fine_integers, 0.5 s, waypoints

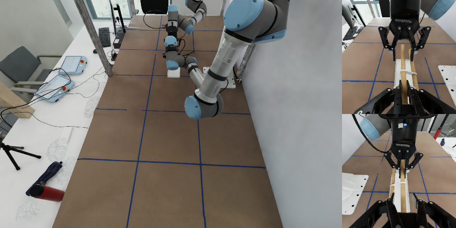R 412 -53 220, 0 58 -81, 100 -1 0, 56. L 412 28 207, -1 -57 -82, -100 1 0, 16. Camera 361 1117 1010, 4 -57 -82, -100 -4 -2
41227,-5346,21995,-18737,-18602,-5942,5596,41155,2771,20725,18591,-18814,5834,1640

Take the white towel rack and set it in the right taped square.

41218,-4907,21386,-18721,-18593,-5976,439,41158,2767,20725,18590,-18814,5838,15
